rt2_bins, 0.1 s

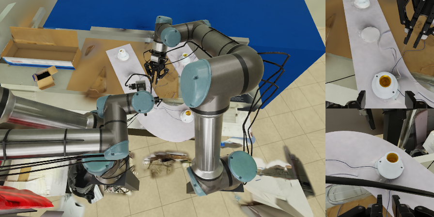R 451 92 112, -48 13 -87, 26 97 0, 19. L 302 135 143, 49 9 -87, 21 -98 1, 65. Camera -144 39 942, 46 0 -89, 5 -100 2

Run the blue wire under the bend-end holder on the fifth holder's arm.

0 128 128 127 128 128 126 201 128 128 127 128 128 128 64
